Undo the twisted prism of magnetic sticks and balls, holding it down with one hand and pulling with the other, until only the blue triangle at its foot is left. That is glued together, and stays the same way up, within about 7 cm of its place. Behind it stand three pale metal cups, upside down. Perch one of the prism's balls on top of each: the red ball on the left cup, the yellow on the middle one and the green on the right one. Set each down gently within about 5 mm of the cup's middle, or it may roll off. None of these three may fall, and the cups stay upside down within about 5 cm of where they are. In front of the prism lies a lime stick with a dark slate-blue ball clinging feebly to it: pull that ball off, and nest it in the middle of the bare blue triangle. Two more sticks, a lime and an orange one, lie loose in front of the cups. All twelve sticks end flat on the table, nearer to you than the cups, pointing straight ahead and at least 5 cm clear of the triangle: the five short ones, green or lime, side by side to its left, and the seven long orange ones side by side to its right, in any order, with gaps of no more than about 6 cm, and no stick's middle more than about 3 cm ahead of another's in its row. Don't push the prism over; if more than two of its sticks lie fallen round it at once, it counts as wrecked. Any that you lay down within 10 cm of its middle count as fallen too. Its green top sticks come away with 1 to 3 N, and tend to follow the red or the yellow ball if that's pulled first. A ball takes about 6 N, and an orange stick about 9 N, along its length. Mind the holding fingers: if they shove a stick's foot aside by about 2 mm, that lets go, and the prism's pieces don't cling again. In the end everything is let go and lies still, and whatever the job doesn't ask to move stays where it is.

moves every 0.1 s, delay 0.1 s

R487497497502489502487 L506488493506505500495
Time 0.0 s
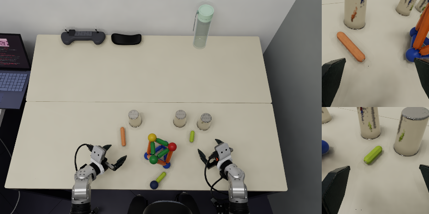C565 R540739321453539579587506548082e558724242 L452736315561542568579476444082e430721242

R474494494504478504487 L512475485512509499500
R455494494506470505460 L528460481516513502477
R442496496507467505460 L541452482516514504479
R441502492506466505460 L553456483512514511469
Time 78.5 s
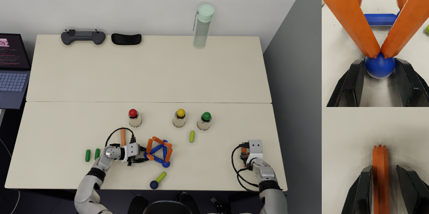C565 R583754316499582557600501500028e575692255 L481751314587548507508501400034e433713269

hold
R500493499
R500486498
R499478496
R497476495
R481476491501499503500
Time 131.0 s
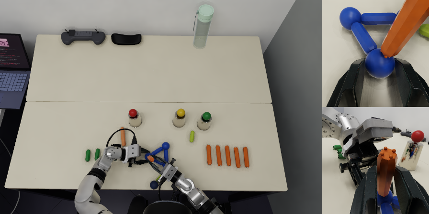C565 R483734307419496558558483580018e547730245 L482751312588548503504500400034e433713269

R503478496503500504490 L497499505501497500490
R504477497503501505490 L496499506501496500490
R503485496 L497499505501497500490
R505489496 L497499505
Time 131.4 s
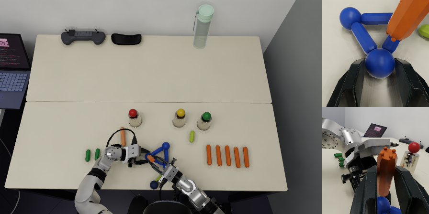C565 R483727306419491558558482579018e548730244 L482751312588548503504500400034e433713269

R503492497 L497499505
R503496499 L497499505
R502498500 L497499504
R502499500 L498499504
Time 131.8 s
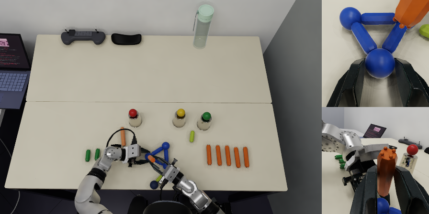C565 R484725305419491558559482579018e549729244 L482751312588548504504500400034e433713269

L497499504
L498499504
L497500504
L498500504
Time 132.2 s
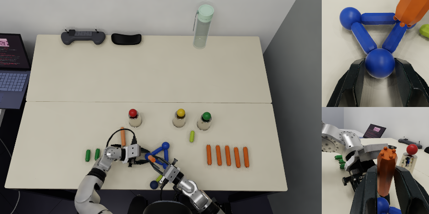C565 R484725305419491559559483579018e550729243 L482751312588548504504500400034e433713269

L498499504
L498499504
R516501499494506498508 L498498504501498500514
R533503499487513496500 L498497504501498500513
R551505503481518493500 L497497504501498500515
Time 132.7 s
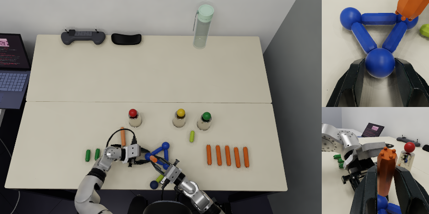C565 R486726305421492560561484578018e550729242 L482751312588548504505500400034e433713269

R560504508480520493500 L502490505503500498506
R565506512478521493500 L498486504503501498500
R567507514478522493500 L494482503503501497500
R562508516477523492500 L489475503504501497500
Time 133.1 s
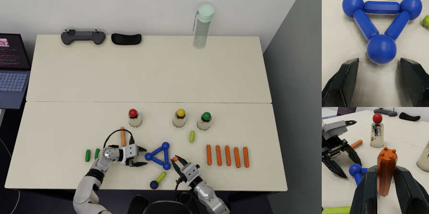C565 R509729306440518578579498562018e559722234 L478753312585552505508497400050e432712268

R559511517476524492500 L485471504504500496500
R549513516475524492500 L484471508501489499500
R543516514475524492500 L485474512498477501500
R533520511473524492500 L487477516495469503496
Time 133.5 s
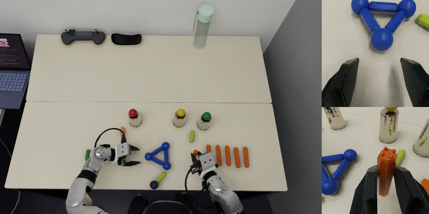C565 R527731312465544583593504536018e562720240 L471748313583554511516495401050e428707266

R526524509472523492500 L491479519494468503500
R517526505473522493500 L491481522494467504495
R512529503474521493500 L489483523494467504495
R506528500482514496500 L488484525494467505495
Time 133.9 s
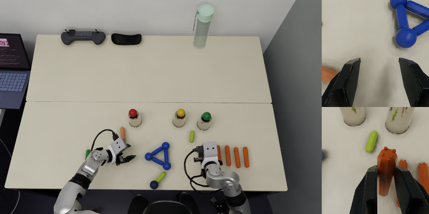C565 R535737316492568573600502508018e560722254 L465745318568564535554489416045e423700262

R503525499490507498500 L487485526494467505495
R503521500497502499500e499503494 L487487525494467505495
R505518503e500503493 L488489524494467504495
R505518503 L489490524493467505495e514512521
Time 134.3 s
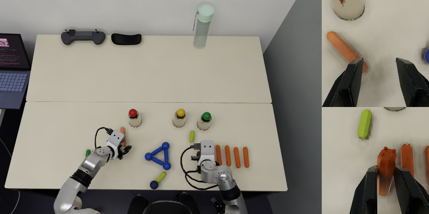C565 R535745315498576564600503500018e557723256 L459743325543574551583489446038e424699265

R505521501 L487491524493466505500e518514524
R504523500 L486493523493466505500
R504520502 L484493523494465506500
R504514502 L488499520493466505500
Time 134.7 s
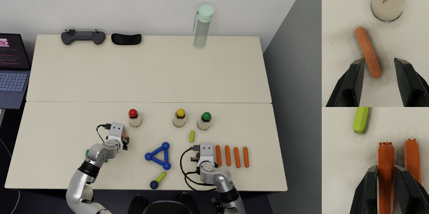C565 R535750315498577564600502500018e557724254 L456744331518582554597494478035e429703271

R504509502 L491503518493467505500
R503504502500501499514 L494500513497478502500
R503502502500501499511 L497496509501489500500e512505507
R503501501500501499506 L499492506503496499500e505504502
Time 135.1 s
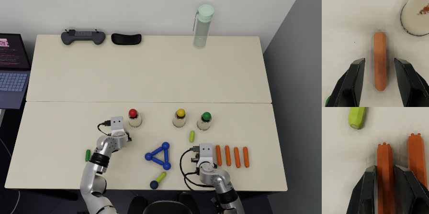C565 R536754315499577564600502500025e557724253 L452747336492588547599502514035e438706279

R503501501 L502491507504498499500
R503501501 L502490507504498499500
R502500502 L504491507503499499500
L504492506503500498500
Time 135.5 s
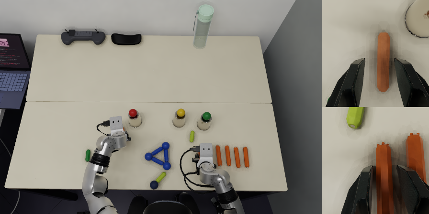C565 R536754315499577564600501500028e556724253 L451747336490588547599502517035e439707279

L503494504
L502498502
L500498501
hold
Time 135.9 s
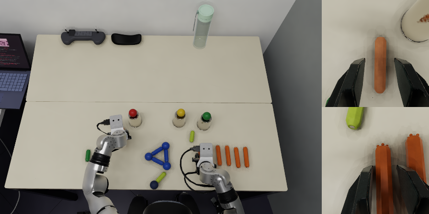C565 R536754315499577564600501499028e556724253 L452745337491587549598501517035e439707279

hold
R501493499 L501510504500501500500
R500486498 L501522507500503500500
R498477496 L498527508
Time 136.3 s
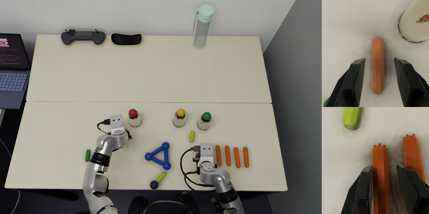C565 R537754315501577564600499498028e557724253 L453746338493587549599499516035e440707279

R497472496 L495525506
R506470487502491502500 L496516504
R515468480504484502500 L496510502
R532475470506477501507 L498504500500499502495
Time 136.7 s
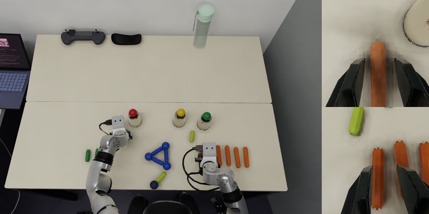C565 R540745313499576565600499503028e560721252 L452753340493587549599499515035e442708280

R539481467507473502507 L499502500499499502495
R545487473507480498500e523461439 L500502499499500501468
R538485483508484497500e517459453 L500502499499500500470
R518486496508490499500 L499499498499500500484
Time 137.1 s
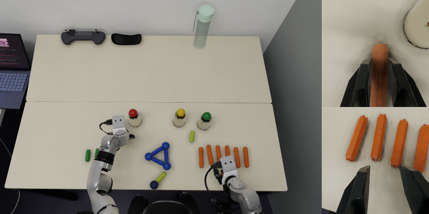C565 R550743300481575563597503526034e568712235 L452753341492587550599500515017e442708281

R507489503507495500500 L498495498499500501484
R502493505504499500500 L499485499500500501484
R502498502 L501475500
R502499500 L502479501
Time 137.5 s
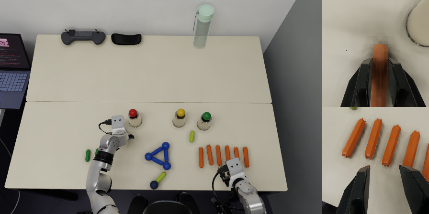C565 R554739299476571566594501534034e570707229 L451751340491587549599502516017e442708281

L503489501
L502496501
L501497501
L501498501
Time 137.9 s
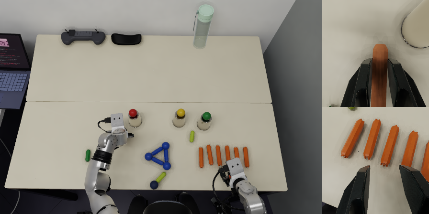C565 R555739299476571567594500533034e570707229 L452748340491587549599502515017e441706281

L501498501
L501498501
hold
hold
hold
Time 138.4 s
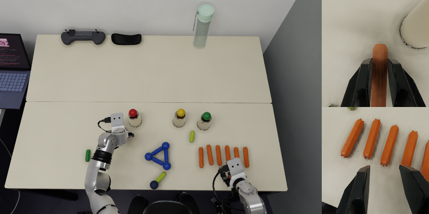C565 R555739299476571567594500533034e570707229 L452747340491587549599501515017e442707281

hold
L516494497503500499490
L533488494507500499490
L557485492508502498490
L567484492507503498490
L572488491503505498490e543518508
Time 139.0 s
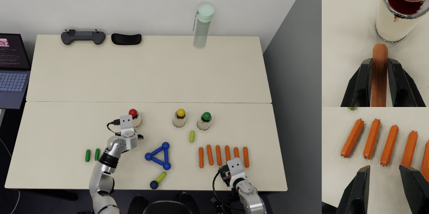C565 R555739299476571567594500533034e570707229 L465744338493583555599499514017e446711280

L571492491500505499490e549512509
L571494491497506500490
L564497491495505502490
L565506486493504502490
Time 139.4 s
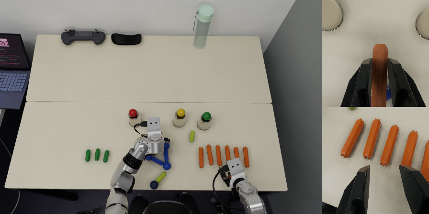C565 R555739299476571567594500533034e570707229 L492740334501584555600495506017e462714283

L566511482492503502490
L561519477492502502490
L557525473492503502490
L539531478494502502490
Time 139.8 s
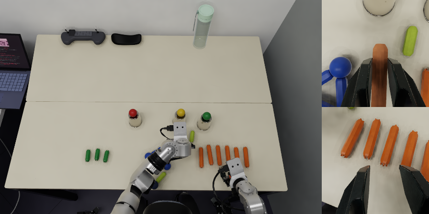C565 R555739299476571567594500533034e570707229 L516742326503589546600495502017e478710283

L525532484497501503490
L509528493
L505521497
L501512499
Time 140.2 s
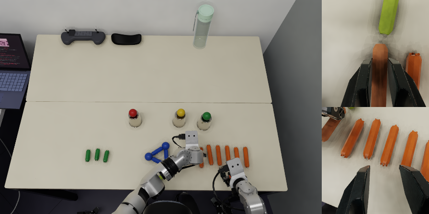C565 R555739299476571567594500533034e570707229 L524752321503591541600496501017e486709280

L501508499
L501505498501502501514
L501505497500502501511
L500505497500502501509
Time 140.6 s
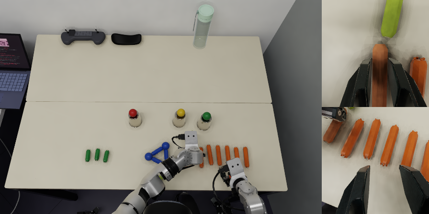C565 R555739299476571567594500533034e570707229 L524754322502591542600497502022e486709280

L501503498
L501503498
L502501498
L502501498
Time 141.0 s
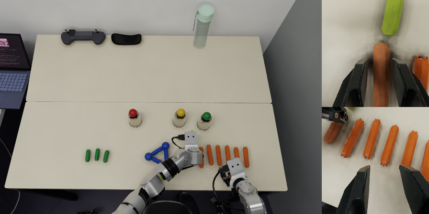C565 R555739299476571567594500533034e570707229 L524755321502591542600497501027e486710280

L501501499
hold
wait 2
L501493498
L501486498
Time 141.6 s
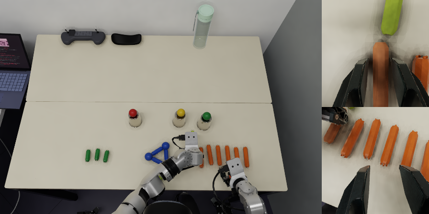C565 R555739299476571567594500533034e570707229 L524755321502590543600498500027e486710280

L500477498
L499472499
L500476511503507503500
L501481524506515506500
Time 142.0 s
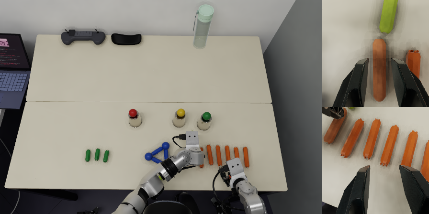C565 R555739299476571567594500533034e570707229 L524748320502590543600498498027e485709280

L500491528512518504510
L498499524517517500510
L502501520522516495506
L508497518524516494500
